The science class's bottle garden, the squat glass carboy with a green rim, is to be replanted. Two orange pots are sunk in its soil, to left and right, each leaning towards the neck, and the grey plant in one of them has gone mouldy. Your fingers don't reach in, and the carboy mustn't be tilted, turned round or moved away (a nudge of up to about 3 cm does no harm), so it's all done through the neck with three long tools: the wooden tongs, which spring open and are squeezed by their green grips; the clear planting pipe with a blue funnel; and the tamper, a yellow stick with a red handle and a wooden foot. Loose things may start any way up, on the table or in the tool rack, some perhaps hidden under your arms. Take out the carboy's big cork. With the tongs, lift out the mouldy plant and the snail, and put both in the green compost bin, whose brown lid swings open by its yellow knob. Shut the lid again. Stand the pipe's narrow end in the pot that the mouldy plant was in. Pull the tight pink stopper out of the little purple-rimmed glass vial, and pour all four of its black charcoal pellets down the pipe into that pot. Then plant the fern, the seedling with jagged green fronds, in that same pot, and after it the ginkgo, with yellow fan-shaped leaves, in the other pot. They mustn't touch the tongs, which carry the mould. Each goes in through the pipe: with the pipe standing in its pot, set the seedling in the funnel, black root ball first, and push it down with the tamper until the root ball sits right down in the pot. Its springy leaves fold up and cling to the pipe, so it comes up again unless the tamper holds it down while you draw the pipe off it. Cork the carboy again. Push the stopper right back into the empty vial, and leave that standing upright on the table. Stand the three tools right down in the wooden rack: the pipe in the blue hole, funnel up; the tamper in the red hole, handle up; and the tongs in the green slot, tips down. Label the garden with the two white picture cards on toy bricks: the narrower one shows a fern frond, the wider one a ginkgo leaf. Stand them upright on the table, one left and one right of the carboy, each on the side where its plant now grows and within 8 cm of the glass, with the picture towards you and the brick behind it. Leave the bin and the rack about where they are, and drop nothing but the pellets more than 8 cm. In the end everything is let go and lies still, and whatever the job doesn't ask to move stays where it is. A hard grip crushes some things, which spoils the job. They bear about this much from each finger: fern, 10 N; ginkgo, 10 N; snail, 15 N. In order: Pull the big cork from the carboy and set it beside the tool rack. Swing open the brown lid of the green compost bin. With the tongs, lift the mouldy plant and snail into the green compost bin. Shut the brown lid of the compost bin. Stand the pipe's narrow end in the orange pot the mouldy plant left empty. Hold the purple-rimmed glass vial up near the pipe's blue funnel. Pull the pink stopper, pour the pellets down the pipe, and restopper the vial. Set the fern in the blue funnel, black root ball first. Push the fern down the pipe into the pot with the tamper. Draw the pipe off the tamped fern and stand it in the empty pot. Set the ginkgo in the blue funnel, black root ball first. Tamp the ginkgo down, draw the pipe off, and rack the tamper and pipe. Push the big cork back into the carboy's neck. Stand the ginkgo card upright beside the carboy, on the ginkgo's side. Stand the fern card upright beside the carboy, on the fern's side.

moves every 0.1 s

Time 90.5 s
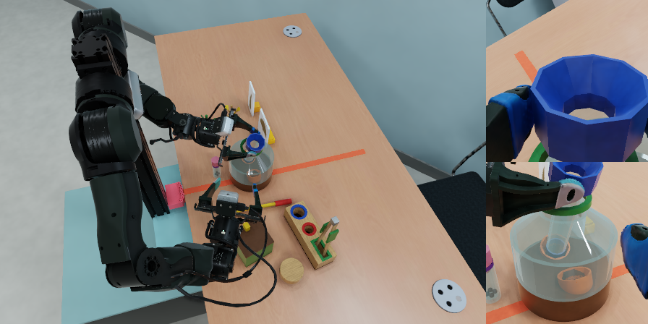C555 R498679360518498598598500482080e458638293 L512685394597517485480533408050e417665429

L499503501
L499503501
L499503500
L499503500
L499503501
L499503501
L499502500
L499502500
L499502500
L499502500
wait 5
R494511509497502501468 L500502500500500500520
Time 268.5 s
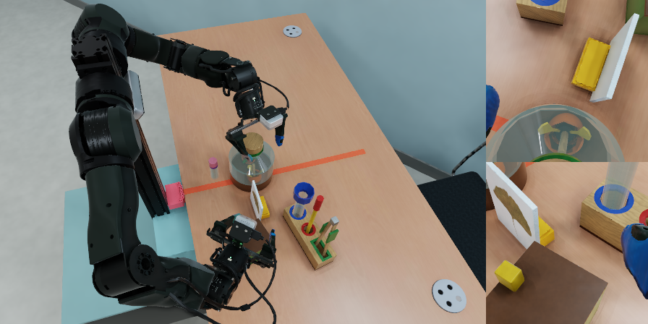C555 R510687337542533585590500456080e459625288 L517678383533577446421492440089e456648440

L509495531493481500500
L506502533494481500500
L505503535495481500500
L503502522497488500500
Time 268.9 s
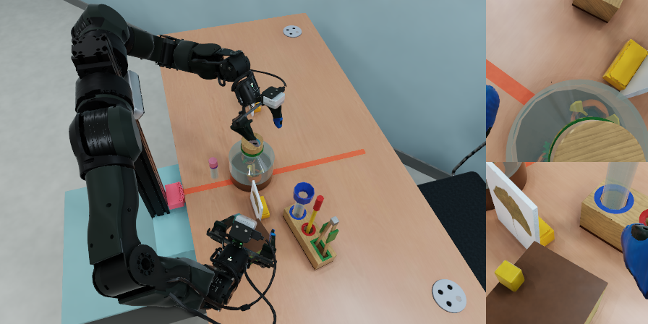C555 R510687337542533585590500456080e459625288 L519679396546574451438487422089e449649446

L502502523498489500500
L502502528498486500500
L501504531499486500500
L500503529499488500500
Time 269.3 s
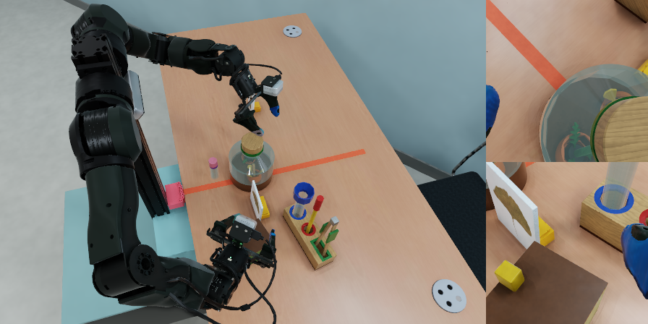C555 R510687337542533585590500456080e459625288 L520680407554573459452486413089e443649449

L498502532499487499500
L498503534499486499500
L496503533500487500500
L495502533500487500500
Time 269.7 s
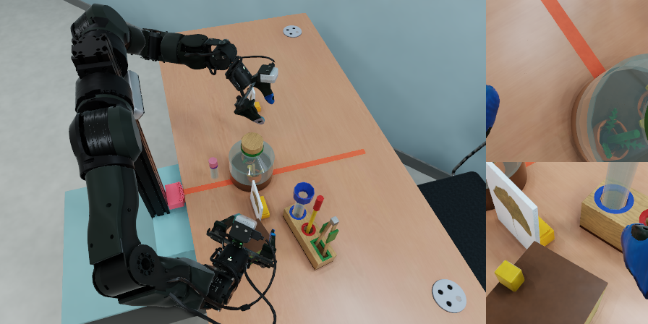C555 R510687337542533585590500456080e459625288 L519681421562572469469487406089e437648453

L495502537501486499500
L493504536501487499500
L491507535501488500500
L491507536502488500500
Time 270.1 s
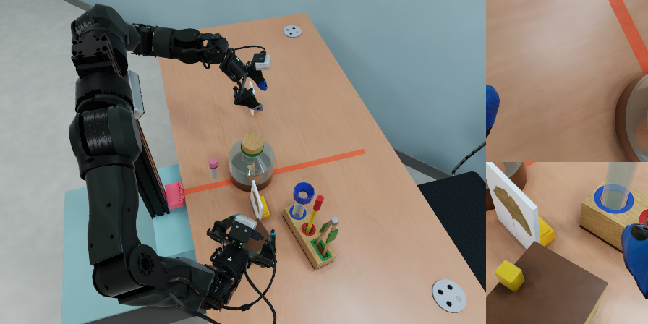C555 R510687337542533585590500456080e459625288 L516683435567572482486489402089e430647456

L494505524501492500500
L493509523501492500500e489503499
L491514527501490499500e487504498
L489519533502489500500
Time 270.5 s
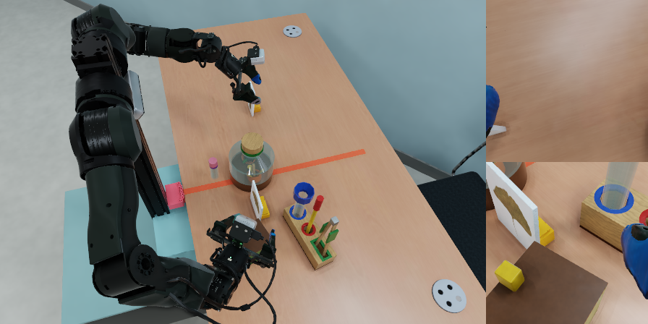C555 R510687337542533585590500456080e459625288 L513686445570571491497491400089e425647456

L492513523502493501500
L492514523502492500500
L491518526503491499500
L486523530503490501500
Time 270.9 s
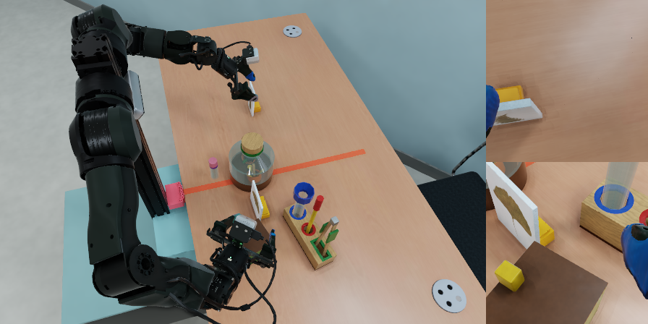C555 R510687337542533585590500456080e459625288 L510692454570571501508494400089e422647456

L490517522502493501500
L492513518502494501500
L494512517502495500500
L494512516501495500500
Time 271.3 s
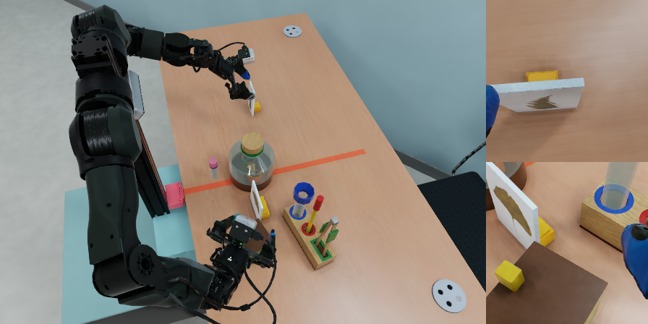C555 R510687337542533585590500456080e459625288 L507697462570571509515497401089e420647456

L494510513501496500500
L496508509501497500500
L496507507500497500500
L497507505
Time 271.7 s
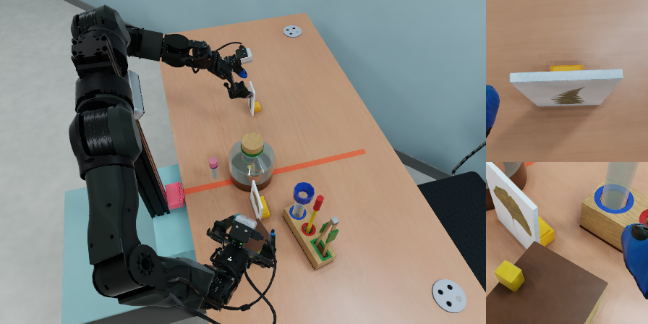C555 R510687337542533585590500456080e459625288 L506699466570571513519499402089e419647456

L497507505500498500500
L498506505500498500500
L498506505500498500500
L498505503
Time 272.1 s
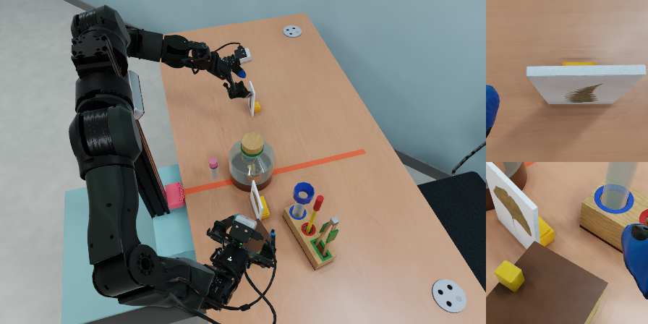C555 R510687337542533585590500456080e459625288 L505701468569570515522500402089e419648455

L499503500
L500502499
hold
hold
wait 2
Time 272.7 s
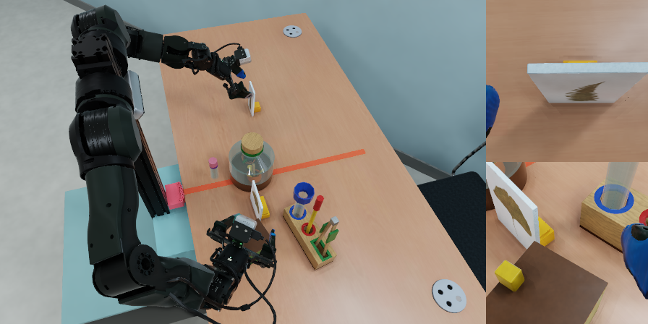C555 R510687337542533585590500456080e459625288 L505702468569571515522499402089e420648455

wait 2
L503509500
L506518500
L507521501
L508517502
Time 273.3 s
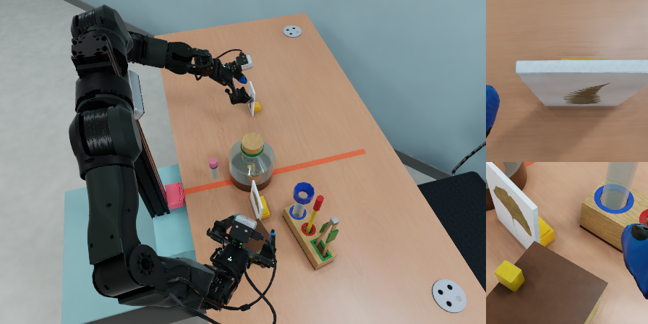C555 R510687337542533585590500456080e459625288 L506708468569571515522499402089e422651453

L506514502
L504508500
L503506500
L505505501
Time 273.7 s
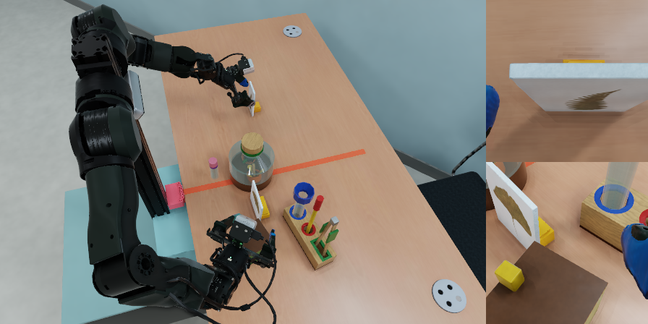C555 R510687337542533585590500456080e459625288 L508712469569571515523499403089e425652451

L504506500
L504506500
L504506500
L504506501
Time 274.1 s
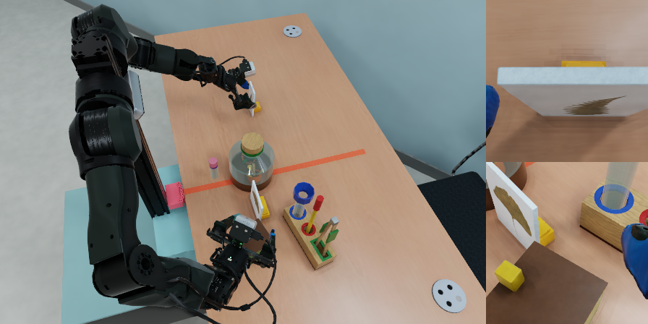C555 R510687337542533585590500456080e459625288 L509715469569571515523499403089e428653450

L503504501
L502501500501500500460
L502499500500500500460
L502498499500500500460
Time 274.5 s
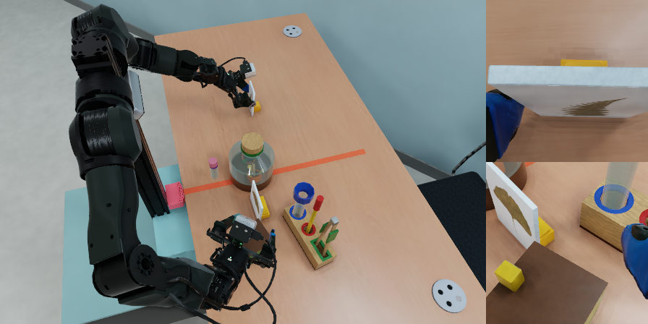C555 R510687337542533585590500456080e459625288 L509716469569571515523499403064e429654449

L502498499500500500460
L502499499500500500460
L502499500500500499460
hold
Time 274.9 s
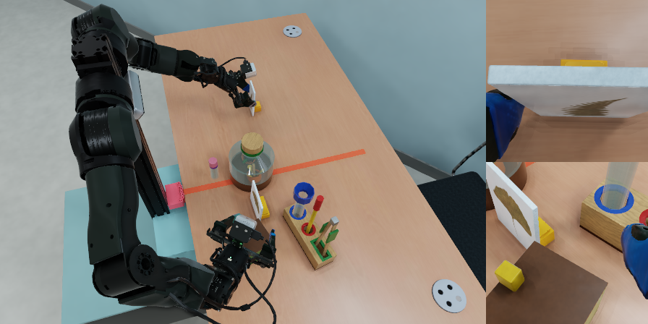C555 R510687337542533585590500456080e459625288 L509716469569571515522499403063e429654449

hold
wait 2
L499488499
L499475498
L499476496
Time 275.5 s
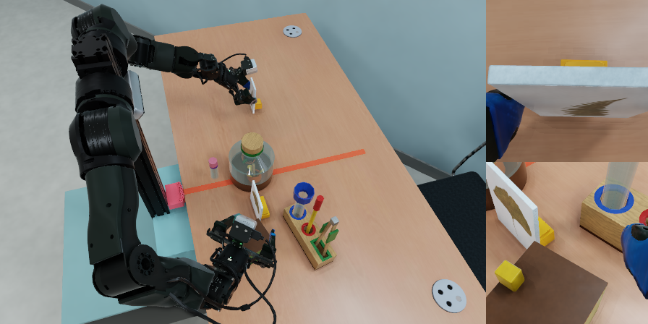C555 R510687337542533585590500456080e459625288 L510710468569570515522500402063e426653451

L496487494
L489497480500499501490
L485499471
L487500472
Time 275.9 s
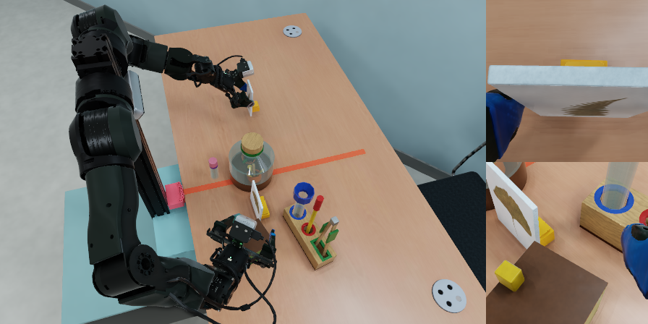C555 R510687337542533585590500456080e459625288 L507708460569570516524499403063e421652451

L487500473
L485500471500499500490
L483501464
L487502472
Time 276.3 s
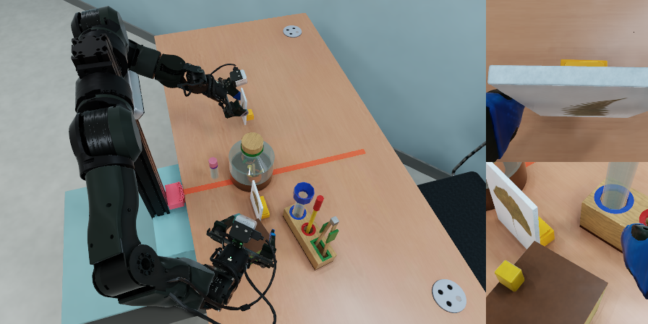C555 R510687337542533585590500456080e459625288 L501708449569570517525499403063e417654449

L488501472499500500490
L486500471
L485501465499499501490e487510483
L487502472e488510482
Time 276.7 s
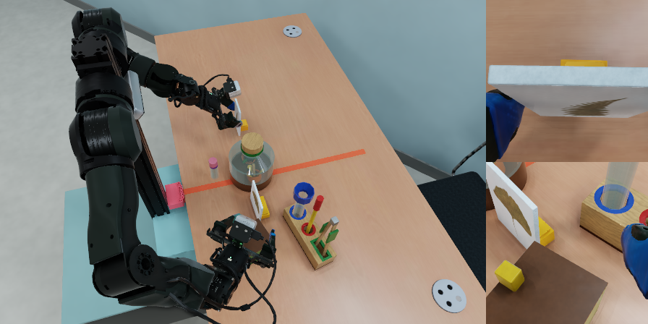C555 R510687337542533585590500456080e459625288 L497708439569570518525501403063e414656446

L490502479
L492502486
L494502486
L494503486e492507483
